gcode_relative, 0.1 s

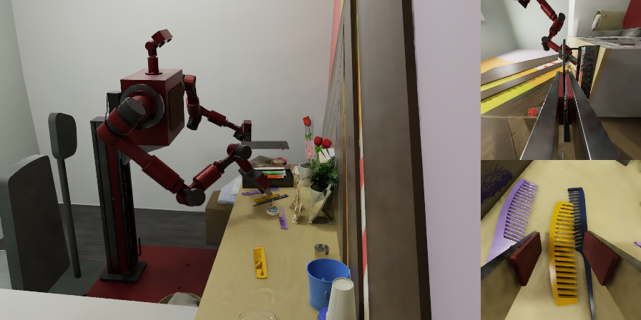R 486 51 32, 50 31 -81, 60 -80 6, 47. L 362 502 138, 14 -99 -1, -1 1 -100, 2. Camera 564 -1837 882, -10 93 -34, 99 10 0

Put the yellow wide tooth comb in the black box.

T1 G91 G1 X0.0 Y0.2 Z-0.4 A0.0 B0.0 C0.0 S48.1
T2 G91 G1 X0.0 Y0.0 Z0.0 A0.0 B0.0 C0.0 S0.0
